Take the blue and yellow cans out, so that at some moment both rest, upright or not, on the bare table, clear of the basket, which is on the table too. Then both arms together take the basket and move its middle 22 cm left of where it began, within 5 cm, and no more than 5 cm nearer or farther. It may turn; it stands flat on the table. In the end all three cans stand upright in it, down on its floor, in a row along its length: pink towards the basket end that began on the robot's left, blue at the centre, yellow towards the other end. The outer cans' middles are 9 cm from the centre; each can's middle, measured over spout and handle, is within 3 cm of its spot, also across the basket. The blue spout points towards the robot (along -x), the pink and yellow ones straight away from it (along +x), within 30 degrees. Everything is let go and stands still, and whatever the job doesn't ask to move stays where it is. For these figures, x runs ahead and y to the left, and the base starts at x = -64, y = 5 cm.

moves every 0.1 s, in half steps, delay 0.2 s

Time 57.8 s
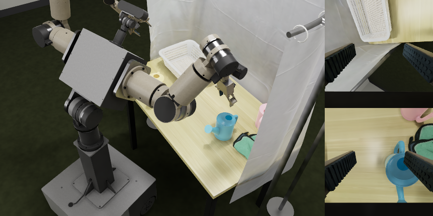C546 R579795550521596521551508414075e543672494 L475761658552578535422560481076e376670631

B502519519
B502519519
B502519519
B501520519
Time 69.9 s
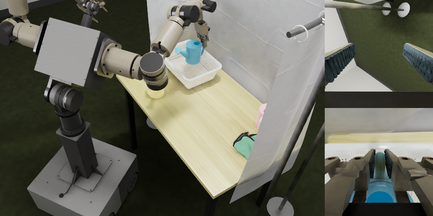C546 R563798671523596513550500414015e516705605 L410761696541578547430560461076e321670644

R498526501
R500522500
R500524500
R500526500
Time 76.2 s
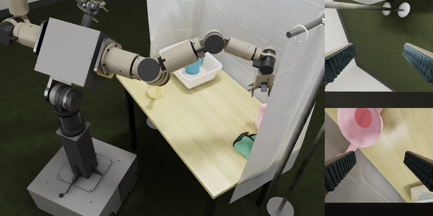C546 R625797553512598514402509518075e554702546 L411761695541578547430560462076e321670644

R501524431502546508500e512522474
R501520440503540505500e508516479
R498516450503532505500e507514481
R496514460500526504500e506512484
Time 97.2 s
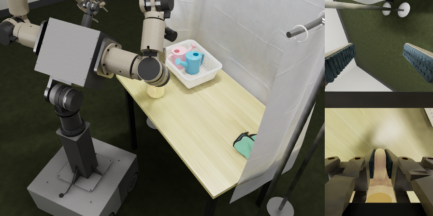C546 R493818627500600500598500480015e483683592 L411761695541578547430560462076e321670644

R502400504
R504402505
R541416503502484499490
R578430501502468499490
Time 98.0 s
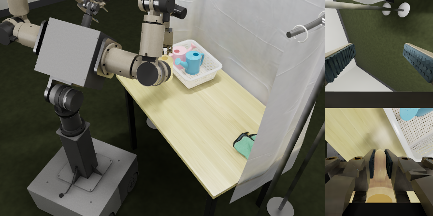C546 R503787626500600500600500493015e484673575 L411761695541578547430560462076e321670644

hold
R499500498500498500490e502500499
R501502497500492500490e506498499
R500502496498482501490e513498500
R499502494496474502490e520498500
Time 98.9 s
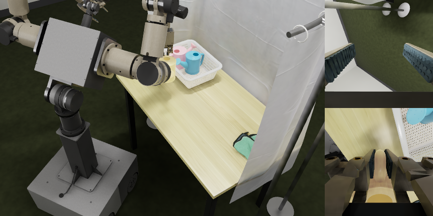C546 R503788625498600497598502517015e489672575 L411761695541578547430560462076e321670644

R508500494498446505490e543500497
R511500495500444504490e547502496
R514500496501442506490e550504494
R517498499501440506490e551506496
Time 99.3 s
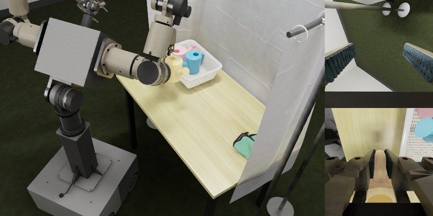C546 R505788623496600494583506556015e499673575 L411761695541578547430560462076e321670644

R522500501503440505490e550508494
R527500501504440505490e551510491
R530498503504440505490e552510489
R533498504504442505490e550512490
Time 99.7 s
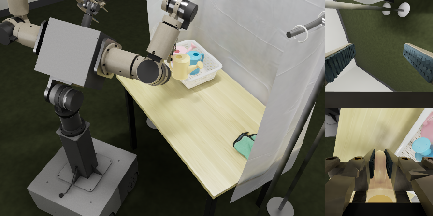C546 R510788623496600493547508588015e510674574 L411761695541578547430560462076e321670644

R536500505505446502490e548514489
R538500506505448502490e547514487
R538498506505450502490e542514487
R540498505506454499490e539514484
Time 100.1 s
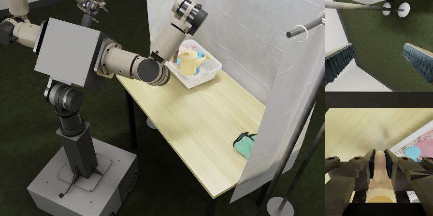C546 R518788624496600495504505600015e521677571 L411761695541578547430560462076e321670644

R539500504506458499490e537514485
R535500503504464500490e532514487
R533500504504468498490e526512490
R530500503503474496490e524510489
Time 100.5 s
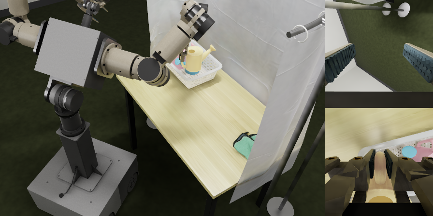C546 R528788625498600498466501594015e530680568 L411761695541578547430560462076e321670644

R525500501504480498490e517508490
R516500501502484499490e514506491
R509500500502492499490e507504497
Re503500496
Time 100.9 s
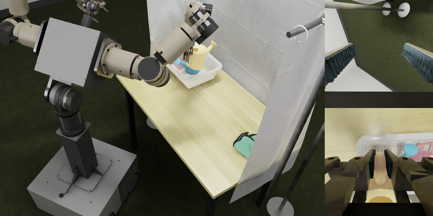C546 R533788625500600499450501587015e534682567 L411761695541578547430560462076e321670644

hold
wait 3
R498506501
R498514501499498498490
R499522498
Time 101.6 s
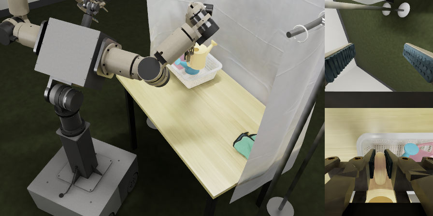C546 R533788625500600500450500586015e535683566 L411761695541578547430560462076e321670644

R499526498
R500526500
R500526500
R499522498
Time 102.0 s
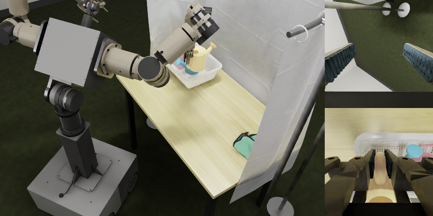C546 R533793625501600500449500586015e535684568 L411761695541578547430560462076e321670644

R500522500
R500524500
R500526500
R498526501
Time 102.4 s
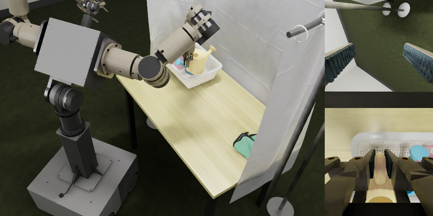C546 R533799625501600500449500586015e536686571 L411761695541578547430560462076e321670644

R498526501
R500526500
R500524500
R498524501
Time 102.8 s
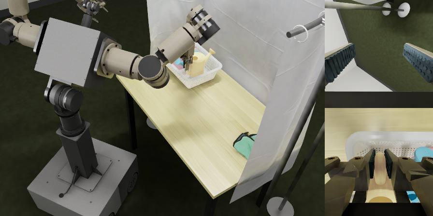C546 R533804626501600500449500586015e537688573 L411761695541578547430560462076e321670644

R499526503
R499526503
R497526504
R496526502
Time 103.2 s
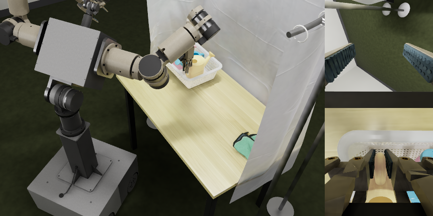C546 R533811626501600500449500586015e538690576 L411761695542578547430560462076e321670644

R498514501
R499514503
R499524503
R500516500
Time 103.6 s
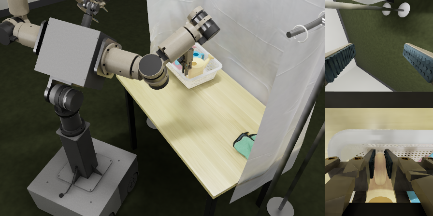C546 R532814627501600500449500586015e538692579 L411761695542578547430560462076e321670644

R498508501
R499512503
R500510500
R500504500
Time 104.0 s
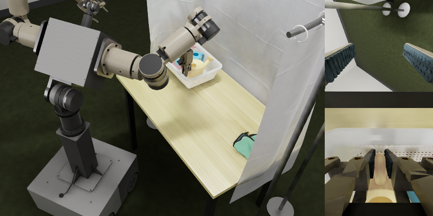C546 R532818627500600500449500586015e538694581 L411761695542578547430560462076e321670644

R500502500500500500527
R500500500500500500527
R500500500500500500522
R500500500500500500505
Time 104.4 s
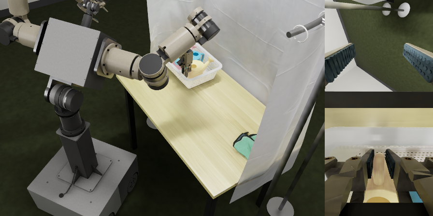C546 R532819627500600500449500586028e538695581 L411761695542578547430560462076e321670644

hold
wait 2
R500488500
R500476500
R499448503500500500535
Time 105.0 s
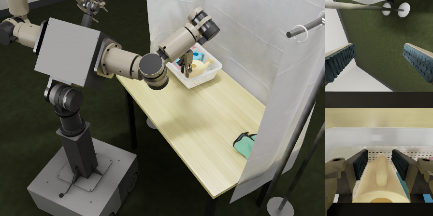C546 R532818627500600500449500586041e538694581 L411761695542578547430560462076e321670644

R499422503500500500535
R502416504502500499523
R502416504502500499506
R500422467
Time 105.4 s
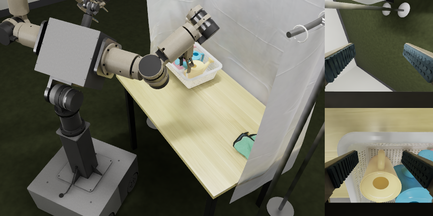C546 R532803627501600499449501586075e536687573 L411761695541578547430560462076e321670644

R501430431
R502430424
R501428422
R501430422
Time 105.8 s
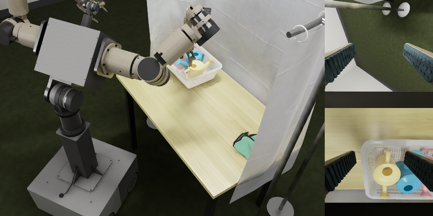C546 R532789618501600499449501586075e535681561 L410761696541578547430560461076e321670644

R502430424
R501460460
R500492496
hold
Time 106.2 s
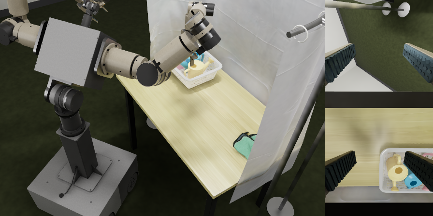C546 R532775601501600500449501586075e533678541 L411761696541578547430560462076e321670644

hold
hold
hold
hold
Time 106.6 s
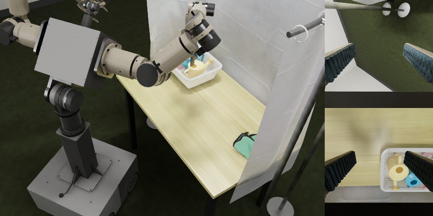C546 R532774600501600500449500586075e533678539 L411761695542578547430560462076e322670644

hold
hold
hold
hold
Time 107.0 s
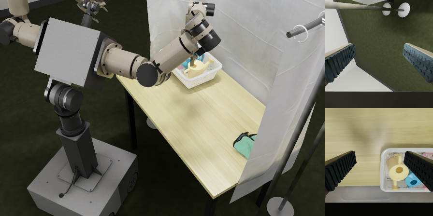C546 R532774600501600500449500586075e533678539 L411761695542578547430560462076e322670644

hold
hold
hold
hold
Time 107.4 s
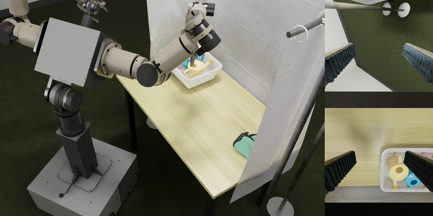C546 R532774600501600500449500586075e533678539 L411761695542578547430560462076e322670644

done
